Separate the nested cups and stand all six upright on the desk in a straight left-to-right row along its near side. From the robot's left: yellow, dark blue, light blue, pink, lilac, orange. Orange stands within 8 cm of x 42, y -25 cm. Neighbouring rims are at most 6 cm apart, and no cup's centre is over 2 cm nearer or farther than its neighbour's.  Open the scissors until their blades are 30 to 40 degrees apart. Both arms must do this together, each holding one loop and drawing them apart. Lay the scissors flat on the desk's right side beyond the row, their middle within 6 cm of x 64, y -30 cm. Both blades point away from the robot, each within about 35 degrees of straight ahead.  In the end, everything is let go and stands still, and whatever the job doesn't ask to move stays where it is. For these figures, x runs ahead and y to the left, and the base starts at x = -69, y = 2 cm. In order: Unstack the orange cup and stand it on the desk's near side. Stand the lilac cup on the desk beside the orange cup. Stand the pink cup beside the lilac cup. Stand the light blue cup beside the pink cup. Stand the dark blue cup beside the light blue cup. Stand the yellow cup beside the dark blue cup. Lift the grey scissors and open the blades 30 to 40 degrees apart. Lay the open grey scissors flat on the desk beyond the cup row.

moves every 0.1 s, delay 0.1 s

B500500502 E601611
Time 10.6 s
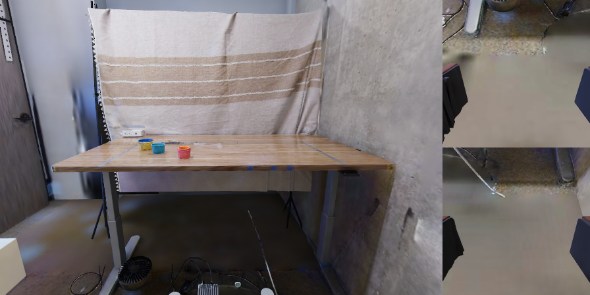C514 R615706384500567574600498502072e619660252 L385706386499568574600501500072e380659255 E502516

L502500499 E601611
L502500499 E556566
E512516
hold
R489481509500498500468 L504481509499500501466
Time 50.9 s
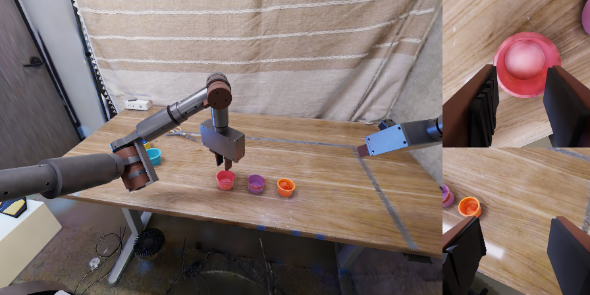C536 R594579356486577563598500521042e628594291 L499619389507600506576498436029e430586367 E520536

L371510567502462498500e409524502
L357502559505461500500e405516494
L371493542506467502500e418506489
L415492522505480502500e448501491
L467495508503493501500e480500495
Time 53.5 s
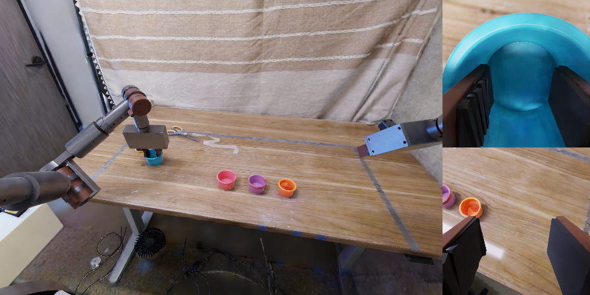C536 R594579356486577563598500521042e628594291 L432633418501598518600500496036e383601362 E520536

L500488500500500500535
L500477500500500500535
L500470501500500500535
L500466501500500499535
L501480501501500499535
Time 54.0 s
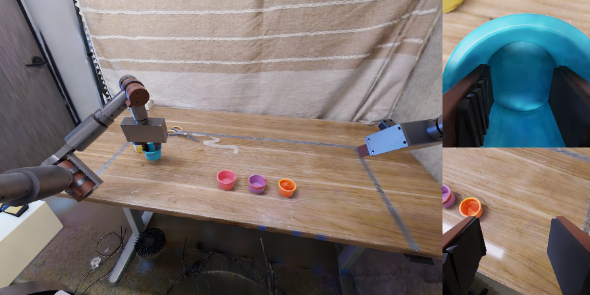C536 R594579356486577563598500521042e628594291 L432624418501599517600500495036e384598364 E520536

L501495501501500500535
L500500500500500500535
L500500500500500500535
L529508487499509501535e516506501
L592523452499530501535e550520500
L632526418500545500535e574527496
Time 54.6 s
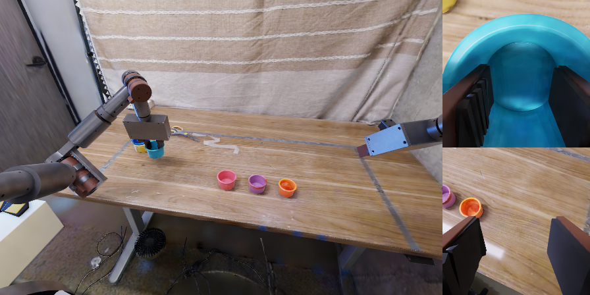C536 R594579356486577563598500521042e628594291 L442624413502599517599501484036e389597365 E520536

L606517423500537499535e564520493
L545506464500516499535e529508496
L508500493500503500535
L499499500500500500535
L500499500500500500535
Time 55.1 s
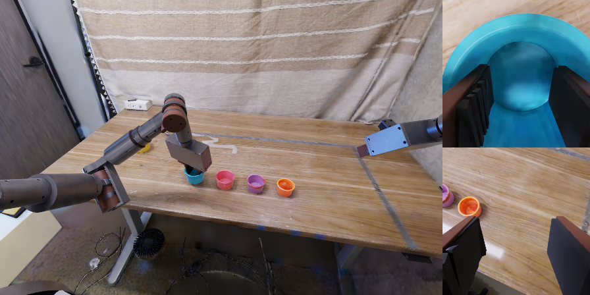C536 R594579356486577563598500521042e628594291 L477630390510598515584500445036e410604364 E520536

L500500500500500500535
L500506500500500500535
L500512500500500500535
L499508499500500500535
L499502499500500500496
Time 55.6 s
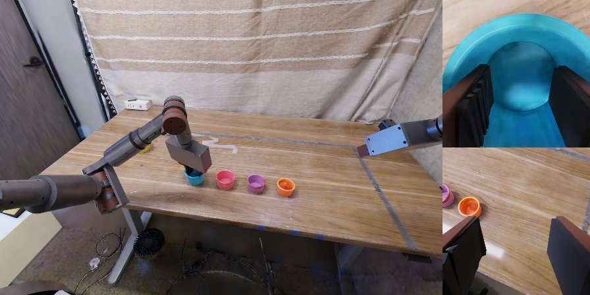C536 R594579356486577563598500521042e628594291 L476632390510598515584500446036e410605363 E520536

hold
hold
hold
hold
hold
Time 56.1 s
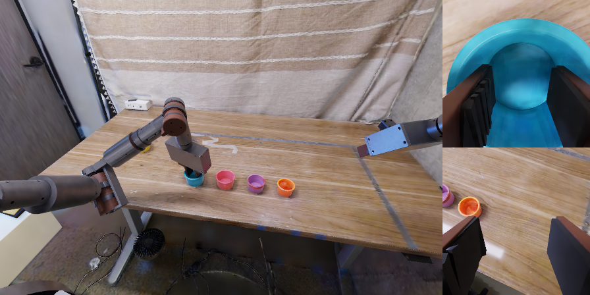C536 R594579356486577563598500521042e628594291 L476632390510598515584500446034e409605363 E520536

L500487500
L500474500
L501465501
L501460501e504468514
L501476501e500477510
L500493501
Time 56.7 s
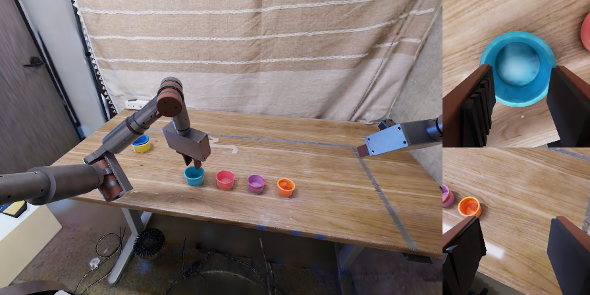C536 R594579356486577563598500521042e628594291 L476618390510598515584500445034e412597367 E520536

hold
hold
L494501508499498500500e496498501
L478503531499492501500e483493503
L456504557499485502500e469487505
L432503574499480502500e458482505
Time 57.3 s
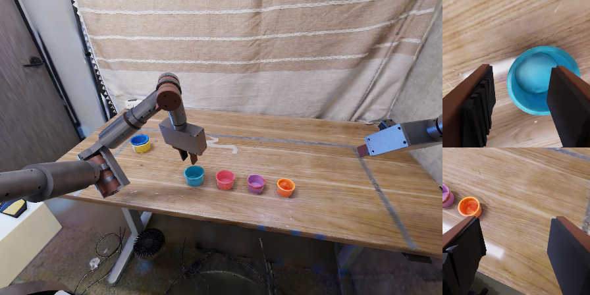C536 R594579356486577563598500521042e628594291 L470619399507599514588500453034e406593368 E520536

L412500580500477501500e450479503
L400498575500477500500e450478500
L399495561501479499500e455478497
L413493544502483499500e464482496
L446494524501490500500e479488497
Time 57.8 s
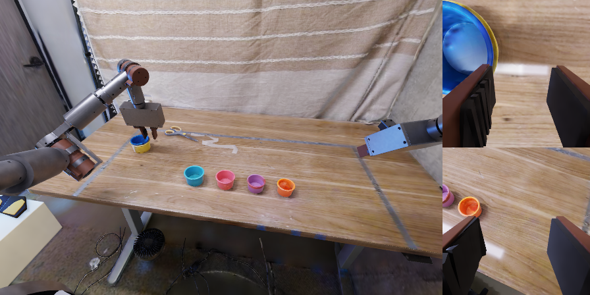C536 R594579356486577563598500521042e628594291 L422618437502599517599500490034e384584369 E520536

L479498508500496500500e492494499
L497499501
hold
hold
hold
L500506500500500500492
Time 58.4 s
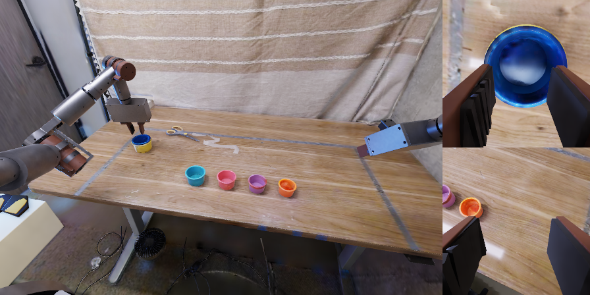C536 R594579356486577563598500521042e628594291 L412617441501598517600500497034e378581368 E520536

L501512500500500500492
L502513500
L502513500
L501512500
L500512500
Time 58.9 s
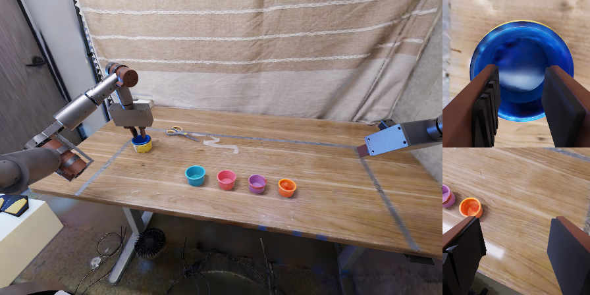C536 R594579356486577563598500521042e628594291 L413623441501598517600500496027e378584367 E520536

L500513500
L501514500
L501514500
L500513500
L500507499
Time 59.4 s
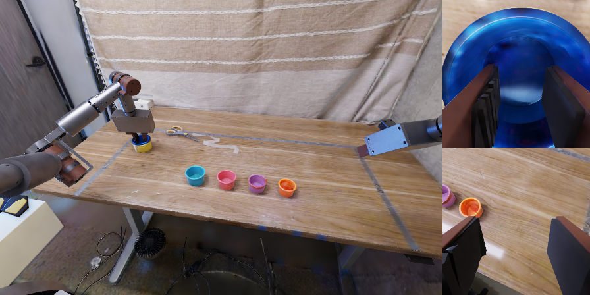C536 R594579356486577563598500521042e628594291 L413630441501598518600500495027e378587366 E520536

L500502499500500500540
L500500500500500500540
L500499500500499500528
L500499500500500500528
L500500500500500500528
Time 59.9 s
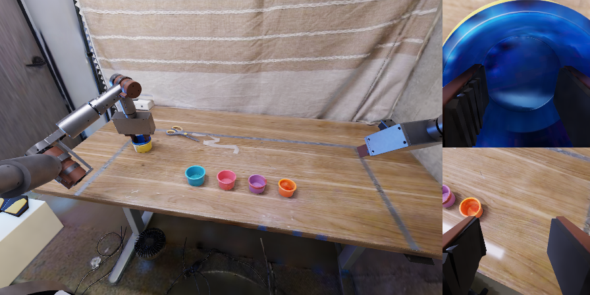C536 R594579356486577563598500521042e628594291 L413632441501598518600500496043e378588366 E520536

L500487500500500500528
L500474500500500500528
L500467501500500500528
L500465501500500500528
L501463501501500500528
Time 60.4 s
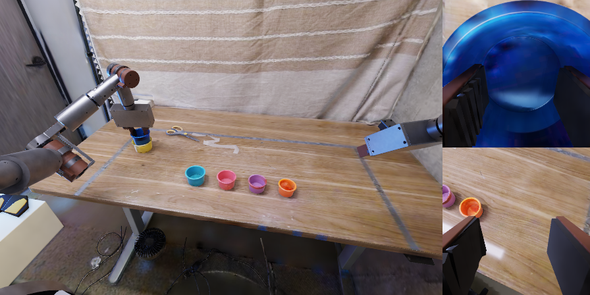C536 R594579356486577563598500521042e628594291 L414621441501598517600499496043e379583368 E520536

L501463501501500500528
L500479501500500500528
L501494501500500499528
L500499500500500500528
L500500500500500500528
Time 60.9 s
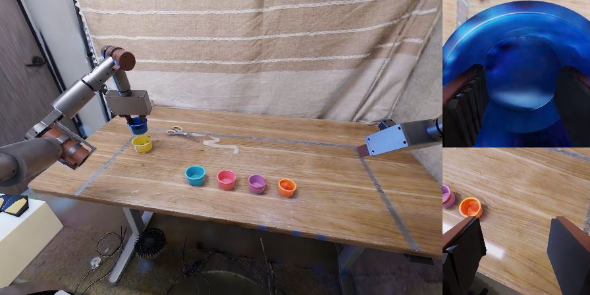C536 R594579356486577563598500521042e628594291 L414609442501598518600499496043e381576370 E520536

L503501498500502500528e500502500
L512505493501509501528e499506498
L524510485501518501528e497511497
L532515475500525501528e497516495
L537519465500530501528e496520494
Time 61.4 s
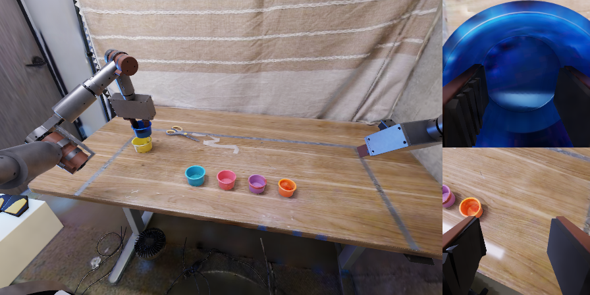C536 R594579356486577563598500521042e628594291 L421612437504598518597501476043e380580369 E520536

L539522456500534501528e494522492
L539522448500536501528e493522491
L535522444499536500528e493521491
L528521444498533500528e494519491
L521517448499528500528e494517491
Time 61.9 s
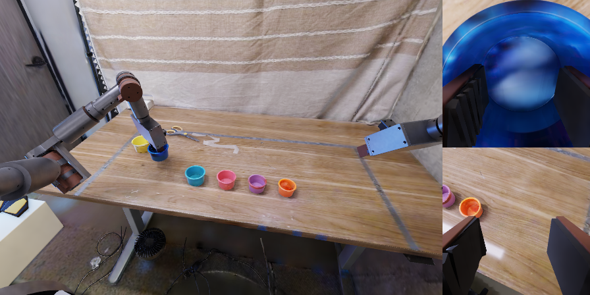C536 R594579356486577563598500521042e628594291 L441624411513598512562502421043e377591365 E520536

L514513459499521499528e495513493
L508507476499512499528e497507496
L503502491499504500528e499502499
L500501498500501500528
L500500500500500500528
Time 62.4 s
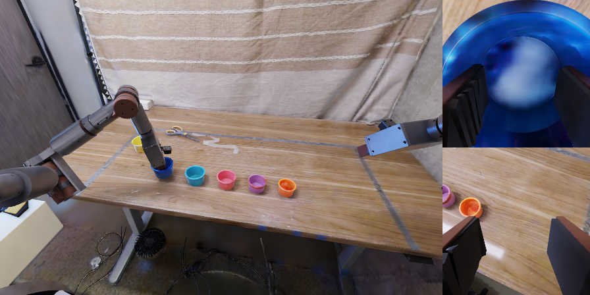C536 R594579356486577563598500521042e628594291 L447628396516598507538500408043e375596362 E520536

L500500500500500500528
L500499500500500500528
L500505500500500500528
L500511500500500500528
L499507500500500500496
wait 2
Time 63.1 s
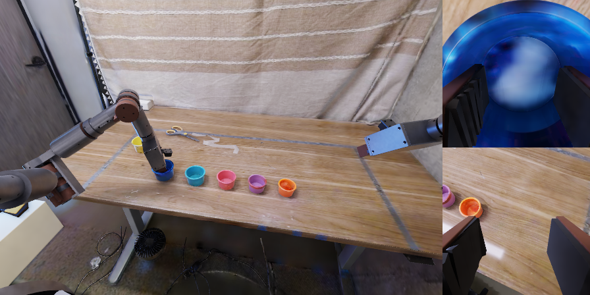C536 R594579356486577563598500521042e628594291 L447631396516598507538500407041e375597361 E520536

hold
hold
hold
L500487500
L500475500
L501465500
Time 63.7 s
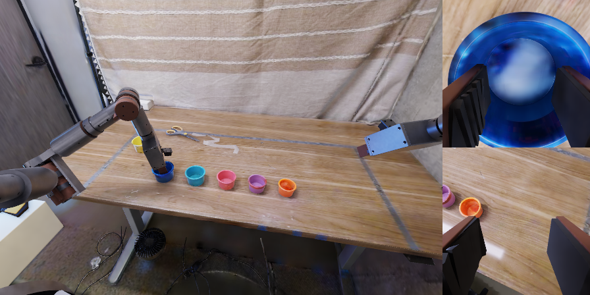C536 R594579356486577563598500521042e628594291 L447628395516598506537500407040e375596362 E520536

L501460501
L502476502
L502493501
L500500500
hold
